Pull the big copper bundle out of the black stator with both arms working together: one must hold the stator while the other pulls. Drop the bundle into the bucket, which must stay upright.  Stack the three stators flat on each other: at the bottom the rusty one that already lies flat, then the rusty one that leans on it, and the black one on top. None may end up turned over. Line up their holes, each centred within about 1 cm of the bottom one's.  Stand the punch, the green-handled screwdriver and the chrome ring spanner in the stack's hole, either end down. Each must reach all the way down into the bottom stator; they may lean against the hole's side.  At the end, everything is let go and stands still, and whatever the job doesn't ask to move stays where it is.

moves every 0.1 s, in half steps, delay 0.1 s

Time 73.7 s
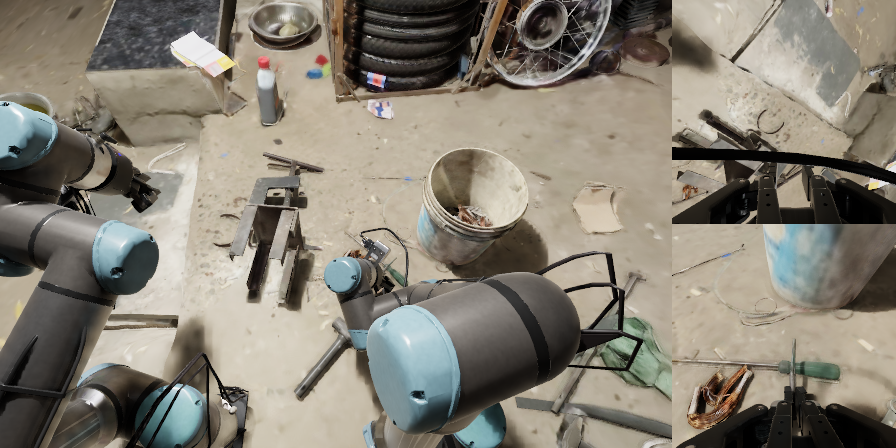C556 R538738368537583541573500432007 L414642368501587549440461570030

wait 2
R500498500498498499493
R504498500497496497493
R511496500492492493493
R519492501488486487493
R528488500483482483493
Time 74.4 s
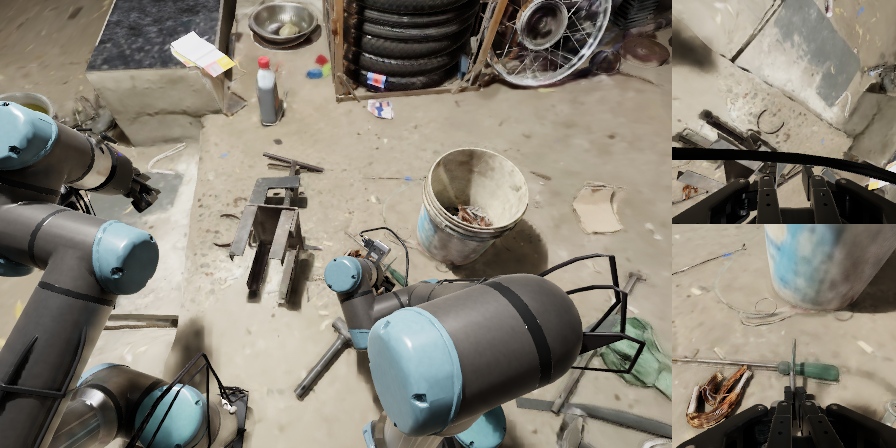C556 R539737368538583541575499433007 L414642368501587549440461570030

R536484501479476477493
R543482499474470473493
R550478497466466470493
R558474494461462467493
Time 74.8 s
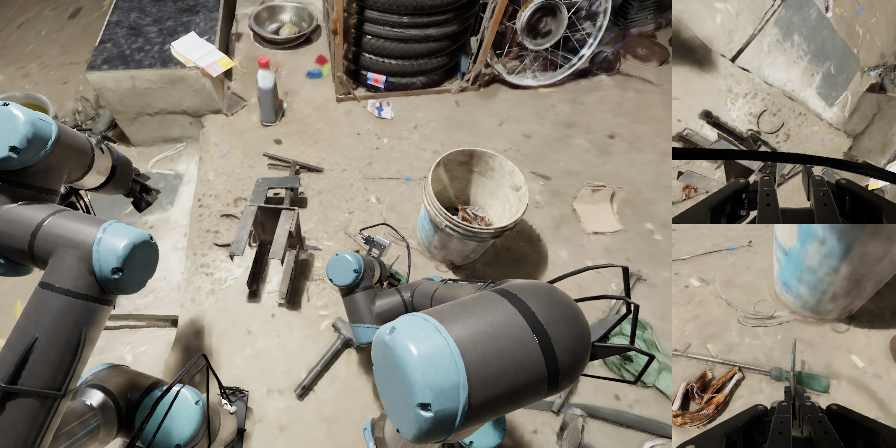C556 R543736368541583537580486441007 L414642368501587549440461570030

R563470491456458464493
R568466489452454463493
R571462486447450464493
R575458481441448463493
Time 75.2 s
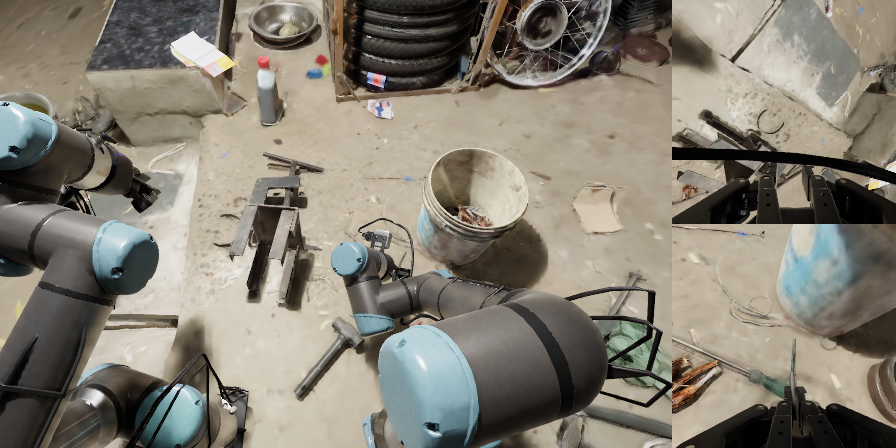C556 R550732367548582530585466460007 L414642368501587549440461570030

R579456478438446465493
R580452474434444465493
R581450470431444466493
R580448468428442469493
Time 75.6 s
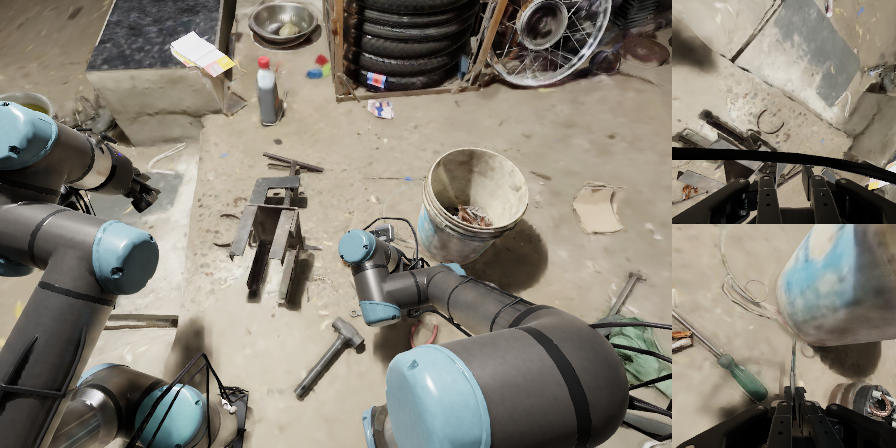C556 R559727365555581521584446490007 L414642368501587549440461570030

R580446463428444471493
R577444460426444475493
R575444457425446479493
R572444456426446481493
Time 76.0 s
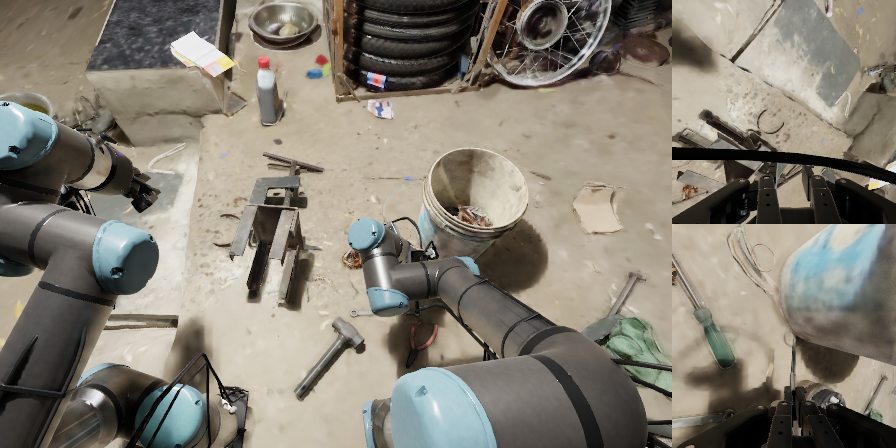C556 R569721361561579511574439527007 L414642368501587549440461570030

R568444455427448484493
R564444453428450486493
R560446454431454490493
R553450455437458492493
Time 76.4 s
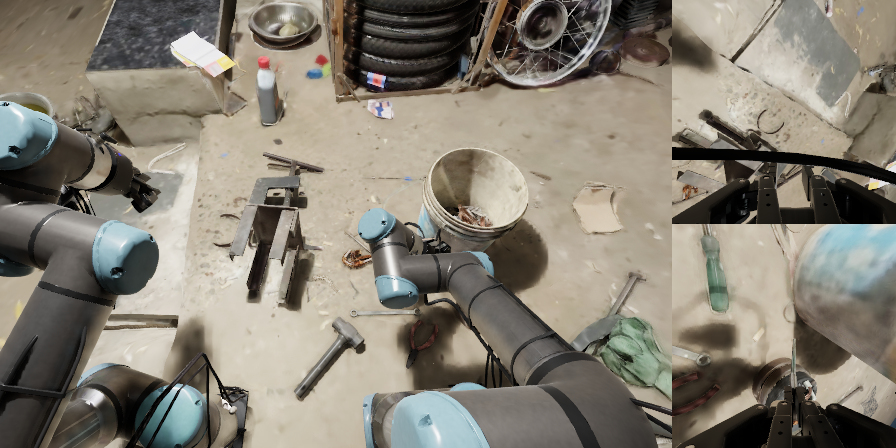C556 R577714355565576501560447560007 L414642368501587549440461570030

R548454458441462493493
R542458460446466495493
R537462464452470497493
R530468471460476498493
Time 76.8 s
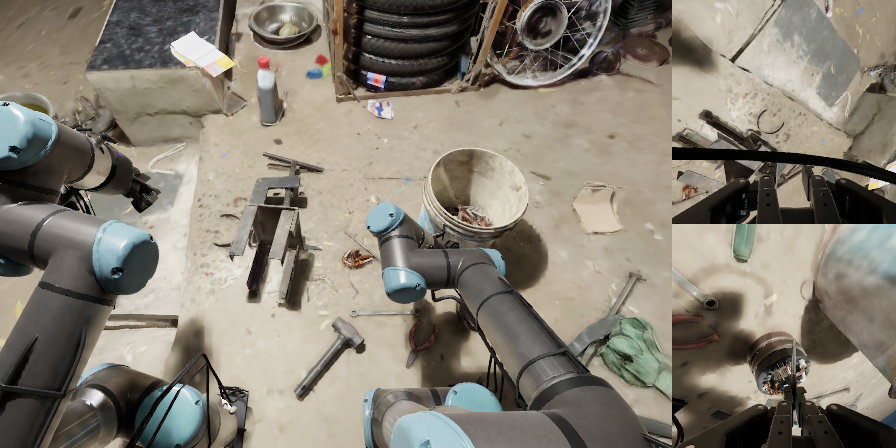C556 R582709350568573494549461578007 L414642368501587549440461570030

R524474477468480499493
R517482483477486500493
R510488489485492501493
R507494494492496499493
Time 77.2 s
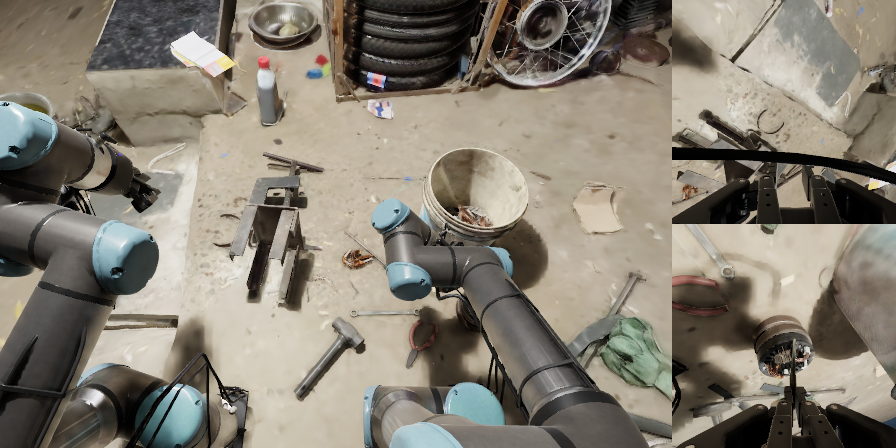C556 R586706347569571489540474588007 L414642368501587549440461570030

R503496497
hold
hold
R506500500497498501493
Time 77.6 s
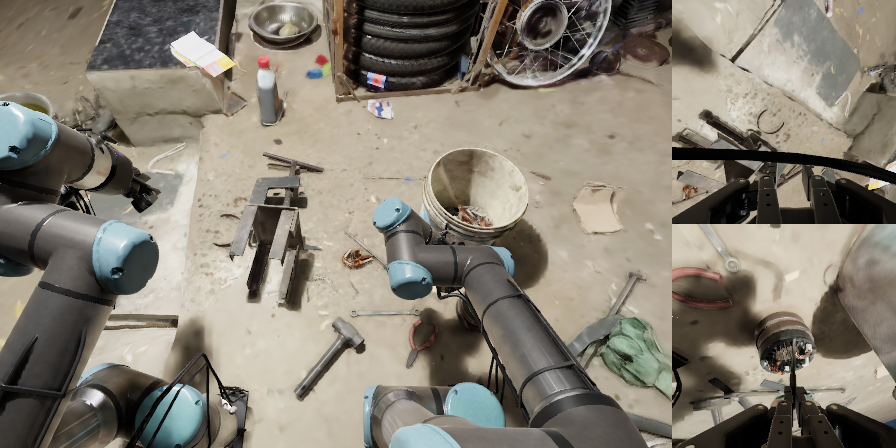C556 R587705346570571488539477589007 L414642368501587549440461570030

R520506503493496502493
R544512503487492501493
R565518503480488503493
R586524498473484503493
R599526492469482503493
